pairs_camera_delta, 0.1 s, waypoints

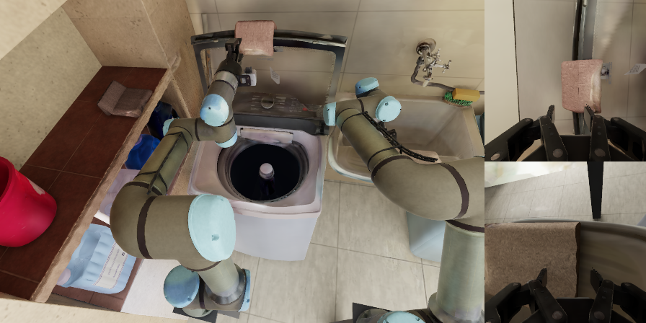R 558 -29 1063, 39 77 50, -89 18 42, 71. L -12 -376 867, 22 -80 55, 12 58 80, 50. Camera 1047, -13 -54 -83

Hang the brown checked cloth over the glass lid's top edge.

R: position x=+0 y=+0 z=+0 rotation rx=-0.2 ry=+0.3 rz=+0.0 grip=-1 | L: position x=-2 y=-2 z=+1 rotation rx=-0.5 ry=+0.1 rz=+0.0 grip=-1
